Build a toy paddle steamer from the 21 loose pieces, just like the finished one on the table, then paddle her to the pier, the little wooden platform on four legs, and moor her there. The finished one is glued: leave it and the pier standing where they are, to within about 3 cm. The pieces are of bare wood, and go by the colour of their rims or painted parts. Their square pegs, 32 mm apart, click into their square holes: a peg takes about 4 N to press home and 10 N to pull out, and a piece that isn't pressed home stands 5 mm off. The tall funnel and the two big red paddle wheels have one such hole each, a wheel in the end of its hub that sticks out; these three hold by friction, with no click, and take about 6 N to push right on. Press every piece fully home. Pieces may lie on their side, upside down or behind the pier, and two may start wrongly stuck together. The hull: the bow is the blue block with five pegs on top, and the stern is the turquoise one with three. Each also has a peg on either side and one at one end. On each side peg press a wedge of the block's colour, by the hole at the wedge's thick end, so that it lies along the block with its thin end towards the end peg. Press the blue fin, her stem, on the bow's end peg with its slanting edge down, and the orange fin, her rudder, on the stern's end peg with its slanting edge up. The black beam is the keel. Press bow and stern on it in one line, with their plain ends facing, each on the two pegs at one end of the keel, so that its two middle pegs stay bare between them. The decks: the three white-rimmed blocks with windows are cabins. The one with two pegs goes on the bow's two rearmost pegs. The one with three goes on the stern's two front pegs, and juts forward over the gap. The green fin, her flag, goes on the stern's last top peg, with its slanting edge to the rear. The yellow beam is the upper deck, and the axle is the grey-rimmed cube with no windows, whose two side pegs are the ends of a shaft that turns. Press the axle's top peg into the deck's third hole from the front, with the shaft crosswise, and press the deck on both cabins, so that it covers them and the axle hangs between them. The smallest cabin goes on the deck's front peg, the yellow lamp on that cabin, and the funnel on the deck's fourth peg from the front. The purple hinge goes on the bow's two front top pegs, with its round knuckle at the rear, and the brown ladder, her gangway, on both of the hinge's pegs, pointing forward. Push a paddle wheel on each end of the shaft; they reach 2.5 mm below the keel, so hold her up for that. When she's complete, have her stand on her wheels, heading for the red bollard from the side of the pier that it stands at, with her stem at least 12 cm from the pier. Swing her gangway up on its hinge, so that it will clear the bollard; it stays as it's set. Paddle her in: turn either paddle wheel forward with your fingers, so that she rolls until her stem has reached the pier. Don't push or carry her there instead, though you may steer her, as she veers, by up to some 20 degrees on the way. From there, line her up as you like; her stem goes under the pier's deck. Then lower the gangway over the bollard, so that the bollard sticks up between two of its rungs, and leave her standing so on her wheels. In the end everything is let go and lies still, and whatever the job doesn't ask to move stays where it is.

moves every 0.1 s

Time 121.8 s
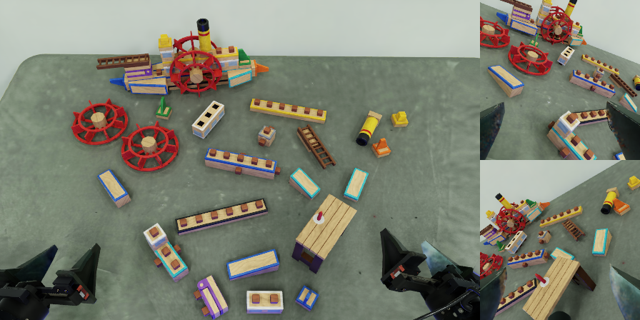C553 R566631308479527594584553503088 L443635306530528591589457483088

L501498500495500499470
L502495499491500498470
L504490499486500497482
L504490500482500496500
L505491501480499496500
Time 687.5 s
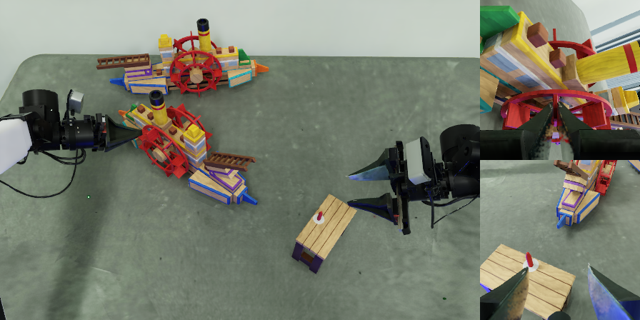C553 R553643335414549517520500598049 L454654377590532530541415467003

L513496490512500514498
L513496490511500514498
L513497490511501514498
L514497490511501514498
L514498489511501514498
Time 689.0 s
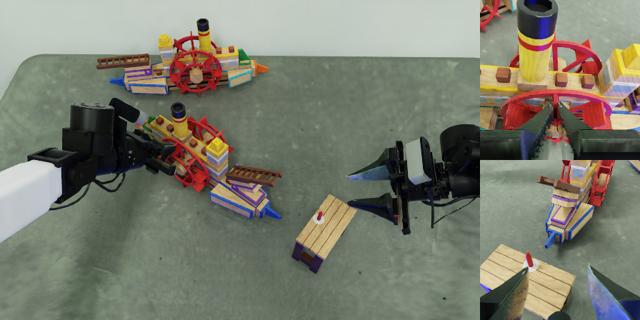C553 R553643335414549517520500598049 L474647362555560558578489438003

L515504487510500514498
L515505487510501514498
L515505487510501515498
L515506487510501515498
L515506487510501515498
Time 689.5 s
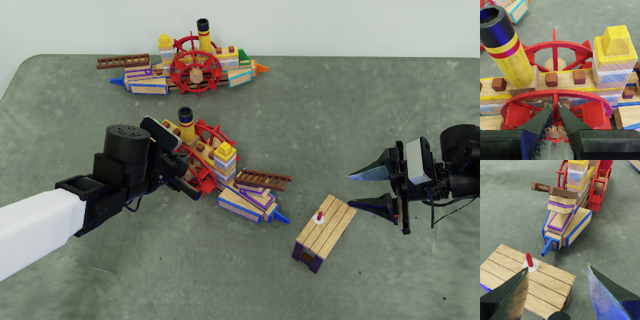C553 R553643335414549517520500598049 L481647356540559570578519440003

L515507487509501514498
L514507487509501514498
L514507487509501515498
L514508487509501515498
L514509487510501515498
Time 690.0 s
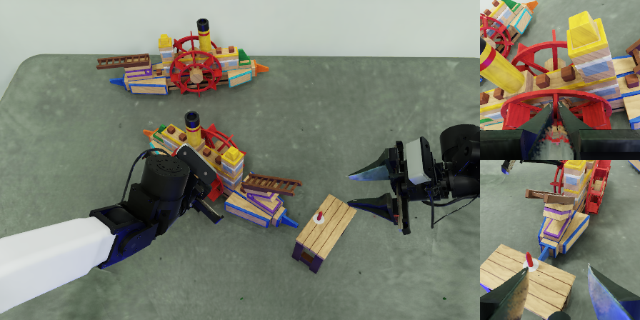C553 R553643335414549517520500598049 L488649350527553581570547446003

L514509487510501515498
L514509488509501515498
L513509489509501514498
L512509489508501513498
L508507493504501508498
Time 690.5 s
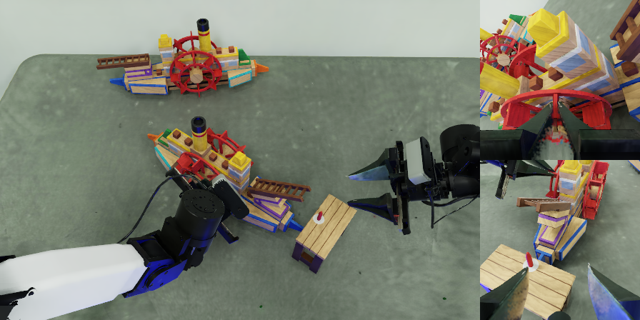C553 R553643335414549517520500598049 L493651346516544588559568456003

L507507494503501507498
L507508494504501507498
L507507494503502506498
L506507495503502506498
L507507495503502506498
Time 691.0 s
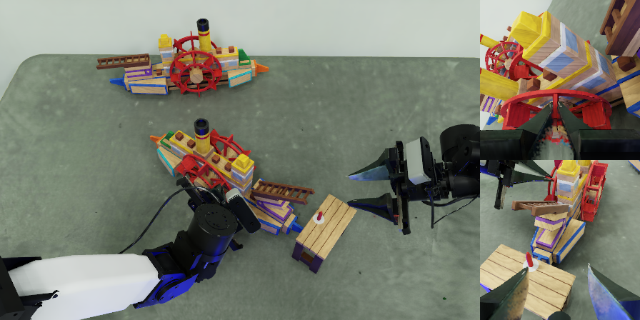C553 R553643335414549517520500598049 L496652344512538592551577462003

L507507495502501505498
L506506495502501505498
L507507495502502505498
L505506496501502504498
L504505498
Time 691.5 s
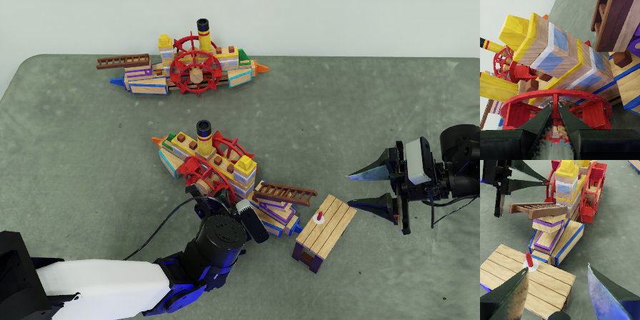C553 R553643335414549517520500598049 L497653342509534594545582466003

L503505498
L503504498
L502504498
L502505498
L502504498
L502504499
L502504499
L501503499
L501503499
L502503499
L501503499
L501503499
L501503499
L502502499
L502502499
L501502499
L501502499
L501502499
L501502499
L501502499
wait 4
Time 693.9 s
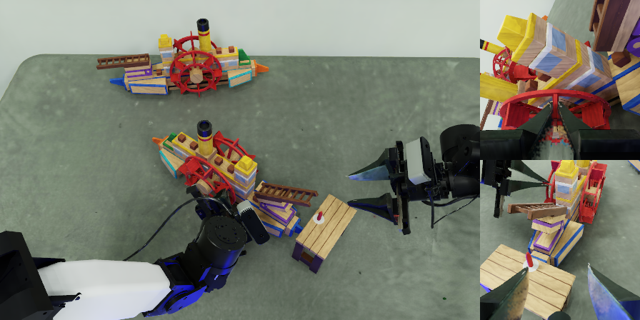C553 R553643335414549517520500598049 L498653342509534594545582466003

L501501500500501500518
L501501500500501500518
L495497502502497501512
L491489507505493500500
L493487507505494499500
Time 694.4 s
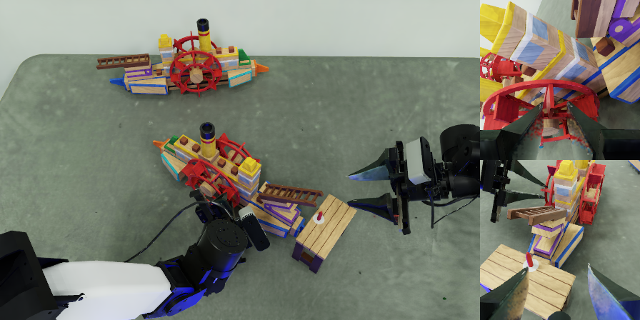C553 R553643335414549517520500598049 L499657341512538592542582461019

L496489505504496498500
L498491503503498498500
L499491494
L499490485
L509487483497504503500
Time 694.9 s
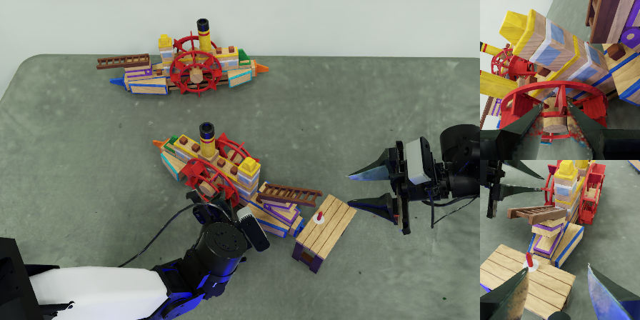C553 R553643335414549517520500598049 L498653338512535593544582464019

L518485488493508507500
L525484496490513509533
L527486500488516511533
L525486501487517512520
L521484500487518512500
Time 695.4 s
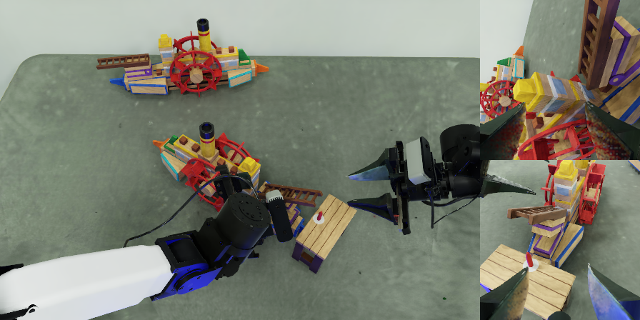C553 R553643335414549517520500598049 L509644338523548585527581447051

L517483497487518511500
L514482494487518510500
L511481491486519509500
L507481490486519509500
L503484488485519508500
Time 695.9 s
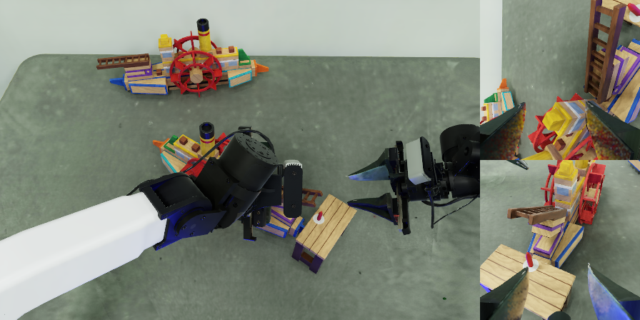C553 R553643335414549517520500598049 L516631337537567564498570428051

L501488487484518508500
L498491486483518506500
L496492485483518505500
L495494486482518503500
L493496488481518502500
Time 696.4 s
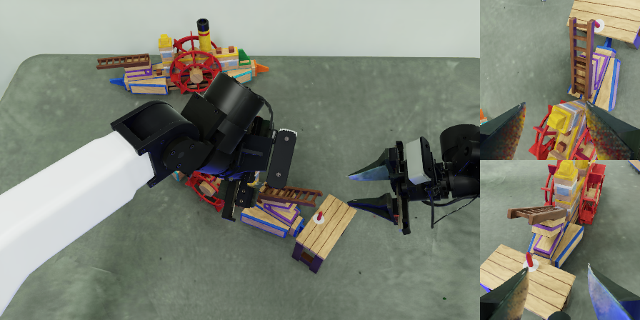C553 R553643335414549517520500598049 L515623334546581536475551418051

L492501491480517500500
L492503492480516498500
L492506497480514495500
L491507501479513492500
L491508504480512489500
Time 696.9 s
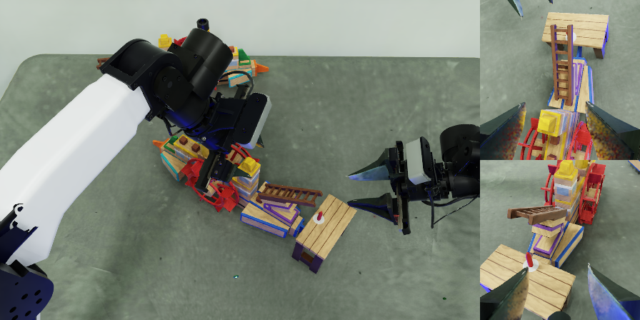C553 R553643335414549517520500598049 L511623336555584507462532413051

L490507504481510487500
L495506503483508487500
L500506501485507486500
L505508496490505491500
L507506494494503495500
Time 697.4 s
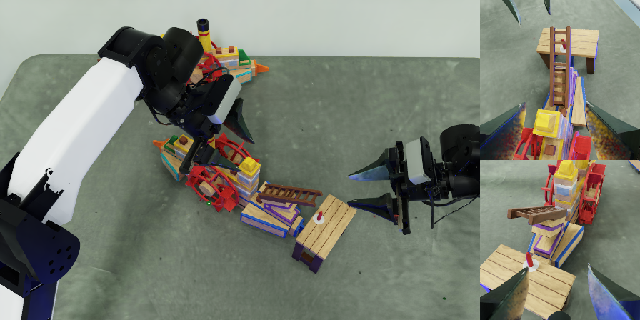C553 R553643335414549517520500598049 L508626341568572484459520411051

L508504493497502497500
L507504493497501498500
L507504494
L506501494
L506502493
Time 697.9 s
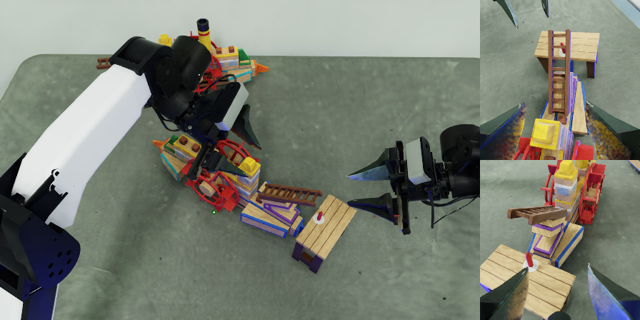C553 R553643335414549517520500598049 L511629340569571483458520411051

L505503493
L504501494
L502500495
L501499496
L501499496
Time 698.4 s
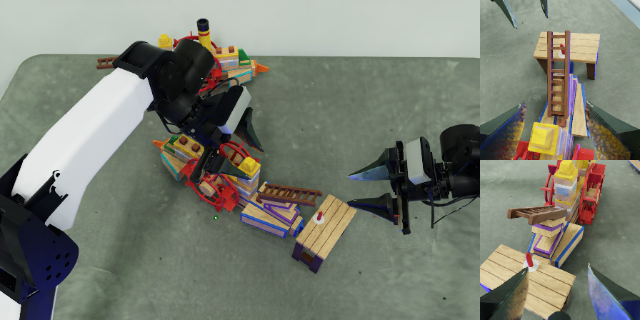C553 R553643335414549517520500598049 L512630340569571483458520411051

L501499495
L500499495
L501499496
L501499497
L501499498
hold
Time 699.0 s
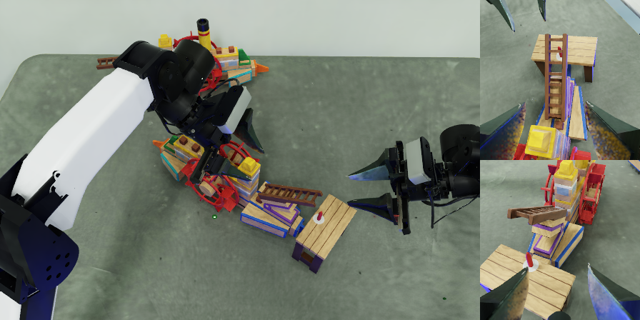C553 R553643335414549517520500598049 L512630339569570482458518411051

hold
hold
L506505498
L512510497
L516513497
L515512498501498500500
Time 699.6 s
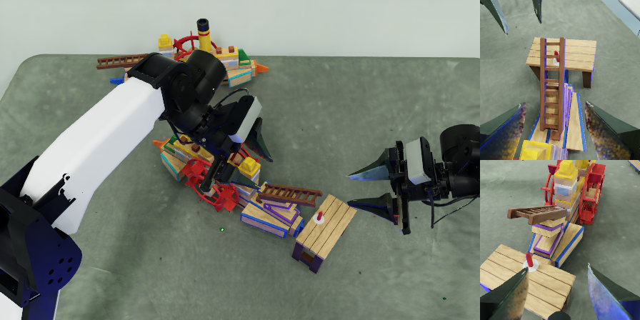C553 R553643335414549517520500598049 L516634336569569480457516411051

L515512499502497500500
L515511500502497500500
L515512501
L514514501
L513514502
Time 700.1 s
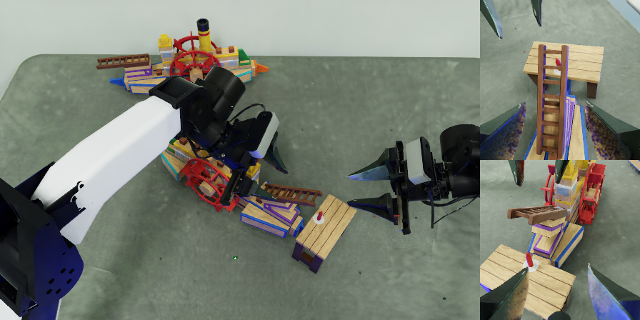C553 R553643335414549517520500598049 L523639334570569481459517410051

L512514502
L507511503
L506510503
L506510503
L506510502
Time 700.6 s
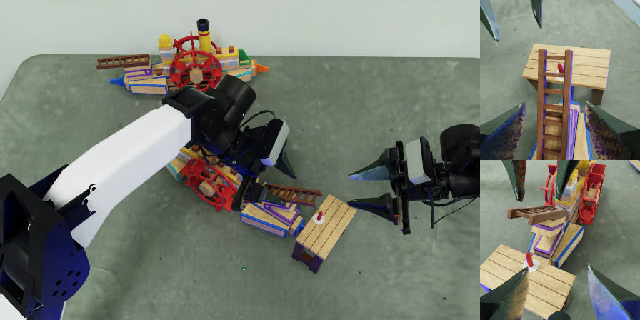C553 R553643335414549517520500598049 L527642334570569482460517410051

L505510502
L505509502
L504509502
L504509502
L505510503
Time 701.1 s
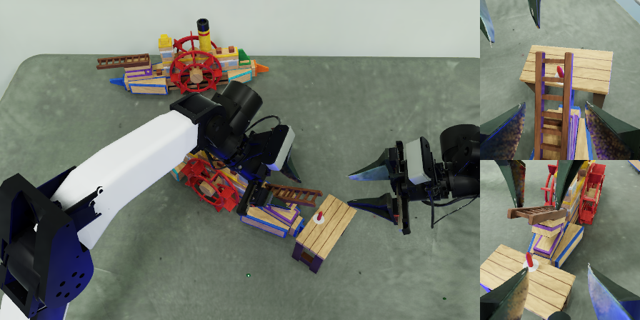C553 R553643335414549517520500598049 L529644333570569482460517410051

L503508503
L501506503
L500504503
L500504503
L500504503502500501460
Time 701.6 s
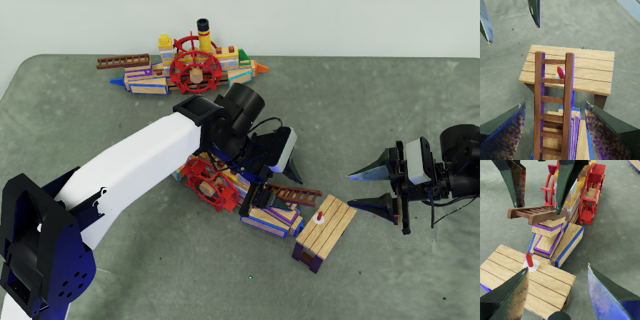C553 R553643335414549517520500598049 L530645333570569482460517410045

L500504503502500501460
L500504502501500501462
L500504502501500501469
L499503502501500501469
L499503502501500501469
L499503502
L499503502
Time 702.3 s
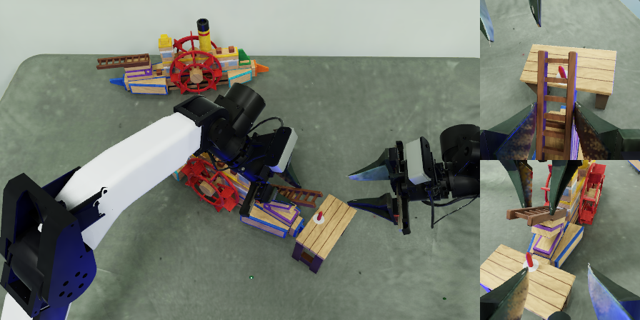C553 R553643335414549517520500598049 L530646333570569482460518410032

L499502501
L499502501
L499502501
L499502501
L499502501
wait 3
L501502500501499503490
L503503500503498505490
L505505501505497509490
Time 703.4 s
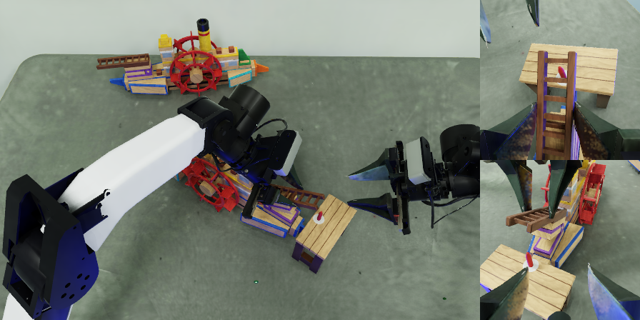C553 R553643335414549517520500598049 L531646333568571484459519411032

L506505501506496510490
L503503501503497507490
L502502500503497506490
L503502499503497507490
L502502500503497507490
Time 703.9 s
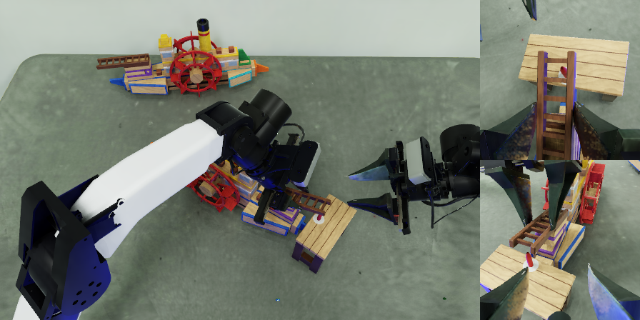C553 R553643335414549517520500598049 L534649333559580493458523412032

L501502499502498507490
L502502498502499507490
L501502498503499507490
L500501498502499506490
L499499498500499503490
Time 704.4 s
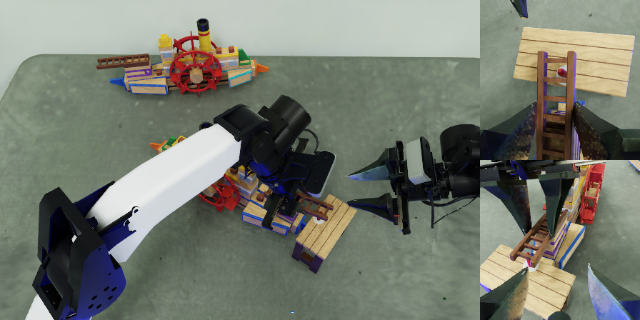C553 R553643335414549517520500598049 L535651333549587499456524413032

L498498499
L498497499
L498497499
L498497499
L499497498
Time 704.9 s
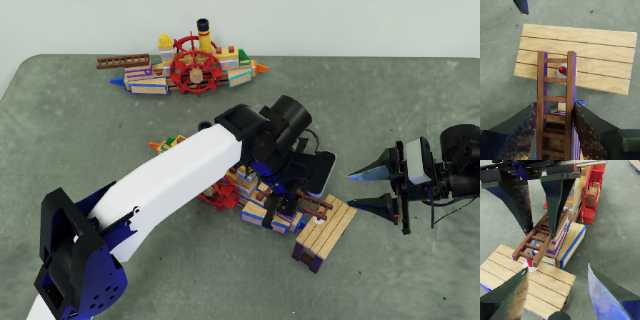C553 R553643335414549517520500598049 L535651333548588500456524413032

L500497497
L501497496
L502497496
L502497496
L502498497
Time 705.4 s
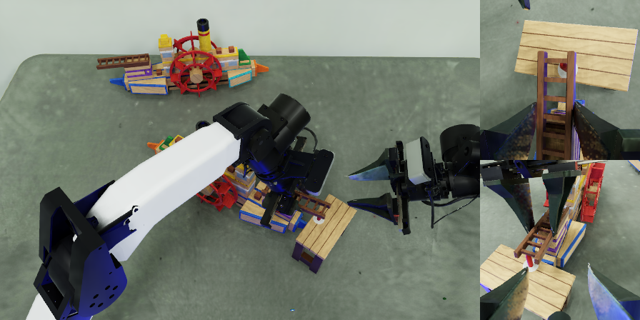C553 R553643335414549517520500598049 L534651334547588500456523413032

L501499498
L501499498
L501499498
L500497499498500497490
L499496500497500495490
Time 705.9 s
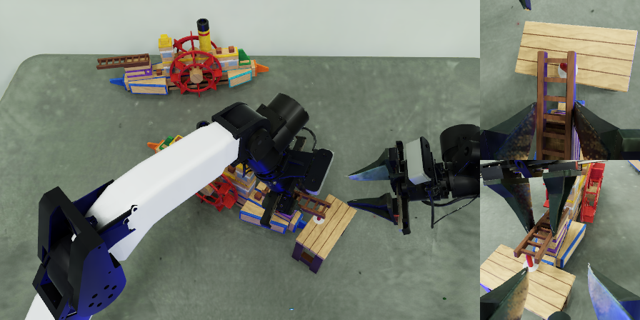C553 R553643335414549517520500598049 L534651334549587499457523413032

L497493501495500491490
L496492502494500489490
L500494498495501491490
L504496495497502494490
L505498494499502497490
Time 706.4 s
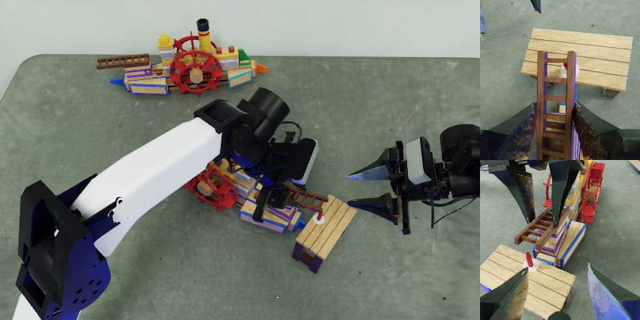C553 R553643335414549517520500598049 L533649334558581494460522411032

L507500493501501501490
L508502493503502504490
L507503494504501506490
L502505499504500507490
L498505503504499506490
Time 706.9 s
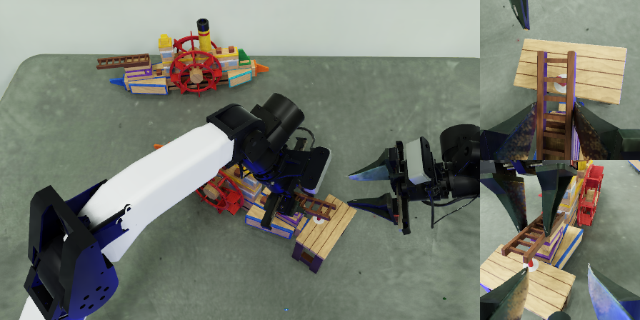C553 R553643335414549517520500598049 L536649331554584495457522413032

L497504504503499504490
L498503503
L498502503
L498502503
L498502503
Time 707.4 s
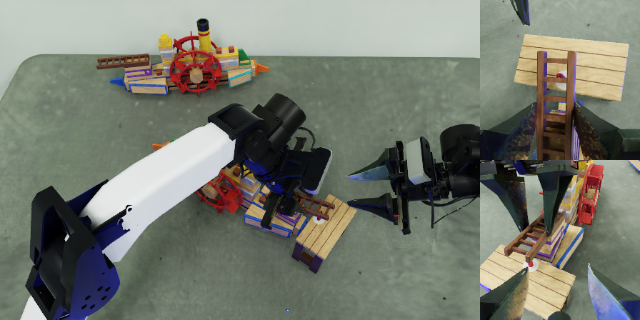C553 R553643335414549517520500598049 L535649332553585496457523413032

L499502502
L499502502
L499502502
L499501502
L499501502
L499501502
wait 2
L499502502502500501490
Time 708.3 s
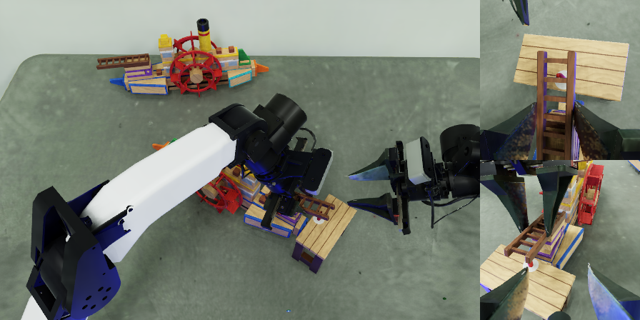C553 R553643335414549517520500598049 L535650332552585496457523413032

L497503503503499503490
L497503503502499503490
L497502503
L497501503
L497501503
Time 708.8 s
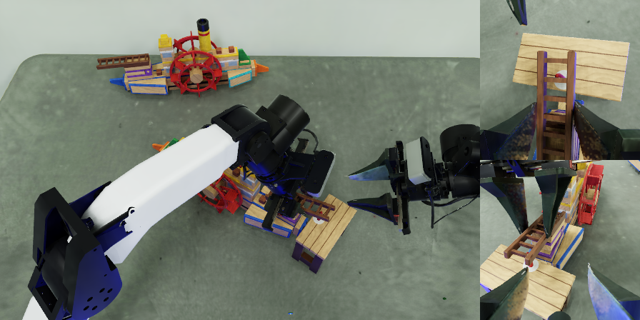C553 R553643335414549517520500598049 L535650331551586497456523413032

L497501503
L497501503
L498501503
L499501502
hold
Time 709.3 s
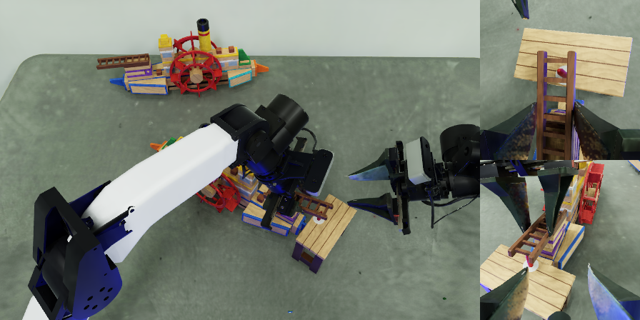C553 R553643335414549517520500598049 L535650332550587498457523413032

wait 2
L500501500501500501490
L500502500502500503490
L500503500503500505490
L499504500504500506490
L498504501504501506490
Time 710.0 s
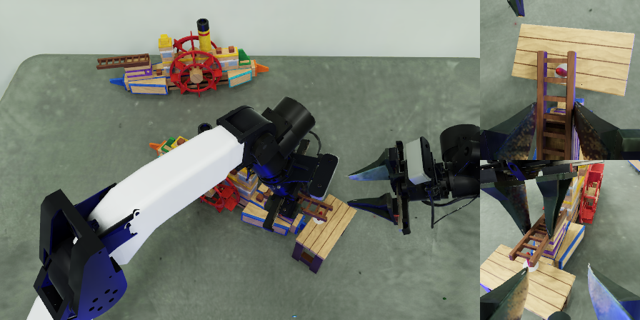C553 R553643335414549517520500598049 L535651332545589502455524414032

L497504501504501507490
L497505502504500507490
L497505502505500507490
L498504500504500506490
L498504501504500507490
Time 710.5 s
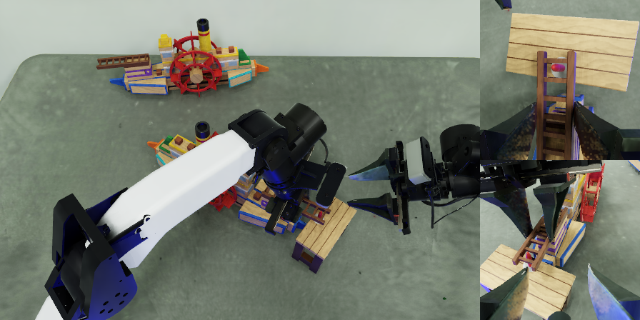C553 R553643335414549517520500598049 L534653333537593507453525415032

L498504501504500507490
L498504501504500507490
L498503501503500505490
L498502501503500504490
L498501501502500503490
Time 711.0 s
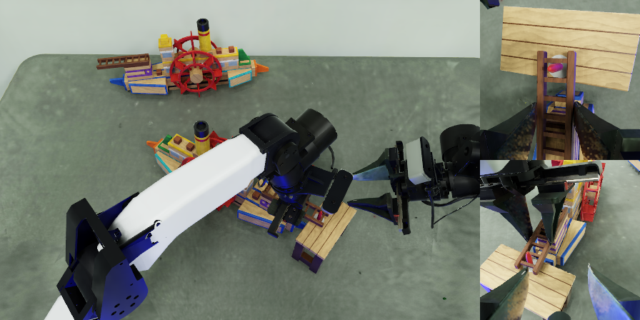C553 R553643335414549517520500598049 L534655333530595511451525417032

L498501501
L498501501
L498501501
L498501501
L498501501
L498501501
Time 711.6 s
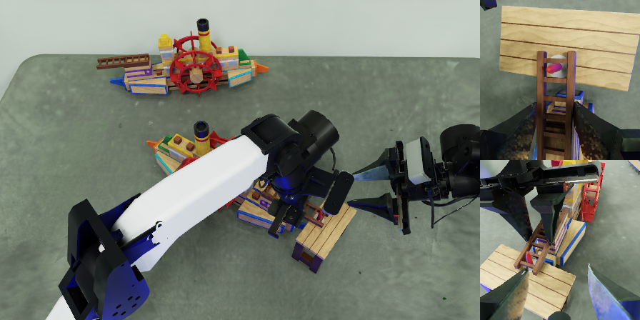C553 R553643335414549517520500598049 L534655333528595512450525417032

L498500502
L498500502
L498500501
L498500501
L498500502
L499501501
L499500501500500500514
L499500501500500500514
L499501501500500500511
L511497493497502495500
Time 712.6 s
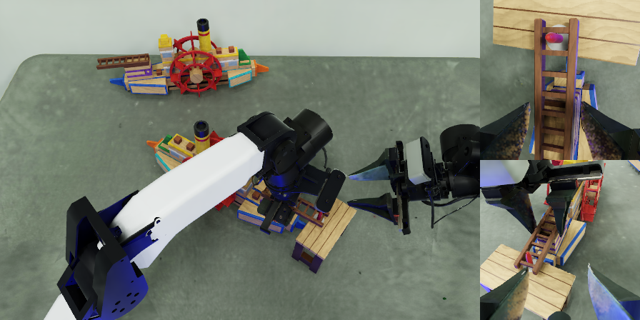C553 R553643335414549517520500598049 L530656336522596515451524416044

L514495491497503494500
L511496494498502495500
L505497498499501497500
L500489499
L497481498
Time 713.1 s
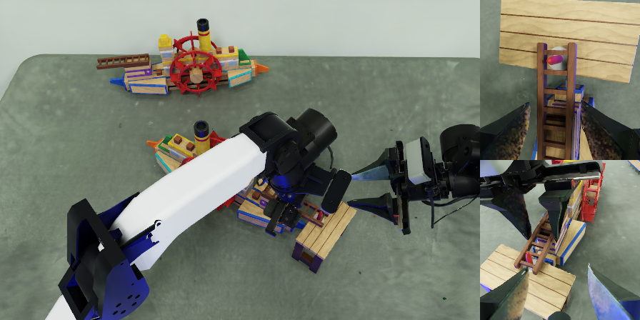C553 R553643335414549517520500598049 L533655334527595512450525417044

L495478497
L493481496
L493484496
L493485497
L494488497
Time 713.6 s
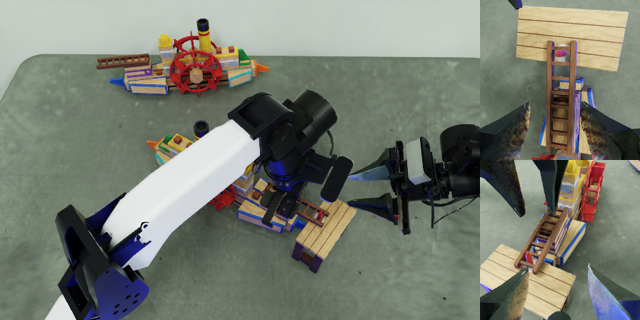C553 R553643335414549517520500598049 L531645333528595513451526417044

L495491496
L496492496
L497492496
L500496496
L503499496498500500500
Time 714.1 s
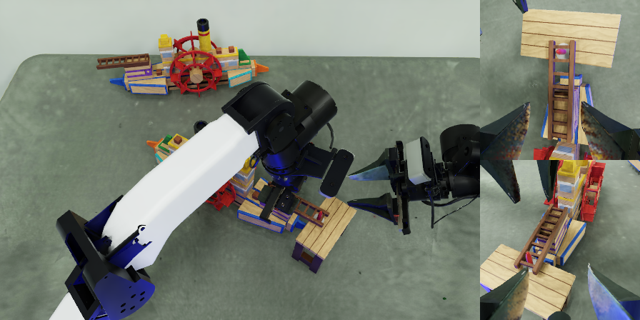C553 R553643335414549517520500598049 L530640332528595513451526417044

L503502497
L500502497
L499501498
hold
hold
hold
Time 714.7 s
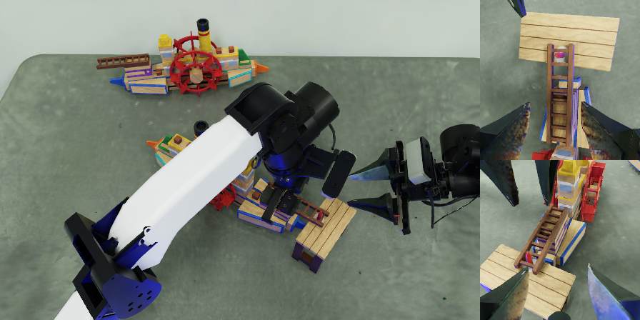C553 R553643335414549517520500598049 L531641332528595512450525417044

hold
hold
hold
hold
hold
